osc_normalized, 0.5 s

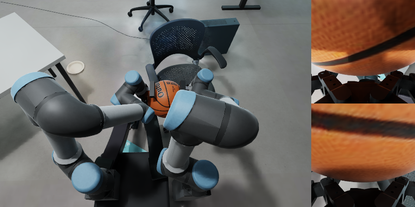R 456 -230 678, 10 22 -97, 100 -4 9, 85. L 469 2 681, 16 -21 -97, -98 4 -17, 85. Camera -123 -32 1622, 51 -2 -86, -3 -100 0

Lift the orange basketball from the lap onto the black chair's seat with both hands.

[0.120, -0.129, -0.061, -0.006, -0.042, 0.086, -1.00, 0.041, -0.134, -0.057, -0.009, -0.036, 0.090, -1.00]
